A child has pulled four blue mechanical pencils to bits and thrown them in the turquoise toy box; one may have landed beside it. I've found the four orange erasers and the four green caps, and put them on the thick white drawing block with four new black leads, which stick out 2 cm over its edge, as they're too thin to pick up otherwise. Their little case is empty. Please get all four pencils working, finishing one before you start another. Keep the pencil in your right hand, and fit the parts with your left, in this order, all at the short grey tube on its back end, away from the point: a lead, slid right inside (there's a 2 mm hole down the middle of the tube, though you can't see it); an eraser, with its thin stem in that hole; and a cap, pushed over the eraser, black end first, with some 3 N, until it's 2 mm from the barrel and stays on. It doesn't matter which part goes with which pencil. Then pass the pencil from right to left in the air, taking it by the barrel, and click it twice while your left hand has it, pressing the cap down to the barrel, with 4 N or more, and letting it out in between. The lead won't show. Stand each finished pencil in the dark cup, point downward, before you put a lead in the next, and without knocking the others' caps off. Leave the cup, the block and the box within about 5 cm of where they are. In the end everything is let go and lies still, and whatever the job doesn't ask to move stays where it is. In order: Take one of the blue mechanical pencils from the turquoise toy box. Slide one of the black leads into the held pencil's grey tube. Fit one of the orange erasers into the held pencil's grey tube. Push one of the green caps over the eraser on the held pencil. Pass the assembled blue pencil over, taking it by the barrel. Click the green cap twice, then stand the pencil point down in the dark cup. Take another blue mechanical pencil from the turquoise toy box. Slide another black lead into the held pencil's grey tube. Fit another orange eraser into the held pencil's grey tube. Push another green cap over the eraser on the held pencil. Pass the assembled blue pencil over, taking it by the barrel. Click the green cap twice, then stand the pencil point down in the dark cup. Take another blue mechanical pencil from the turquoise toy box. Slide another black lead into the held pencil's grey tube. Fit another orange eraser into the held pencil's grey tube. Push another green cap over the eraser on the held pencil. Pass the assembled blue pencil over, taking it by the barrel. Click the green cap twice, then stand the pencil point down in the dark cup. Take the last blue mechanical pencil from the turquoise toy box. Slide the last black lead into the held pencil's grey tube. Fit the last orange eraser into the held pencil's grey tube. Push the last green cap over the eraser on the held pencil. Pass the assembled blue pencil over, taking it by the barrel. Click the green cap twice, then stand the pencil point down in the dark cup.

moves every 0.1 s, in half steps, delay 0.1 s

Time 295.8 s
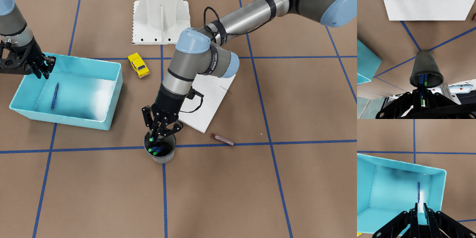C566 R392674366490600500400490498022 L488673310468576444587500450010

L505520504
L504510502
hold
hold
L499496498
